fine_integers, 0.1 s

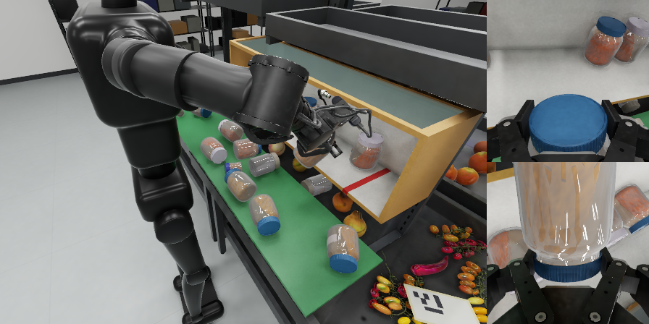R 487 -225 330, 65 49 -58, -22 86 47, 70. L 402 198 328, 81 -29 -51, -22 -95 20, 73. Camera -9 -719 769, 31 71 -63, 91 -41 -1
48739,-22484,33039,-328,22839,6884,6956,40209,19809,32789,25022,-1489,13707,7316

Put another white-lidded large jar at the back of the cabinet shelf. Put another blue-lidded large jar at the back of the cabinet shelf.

50843,-20632,34334,-1326,21011,4951,2932,44224,17580,34104,24273,-1394,16378,3248
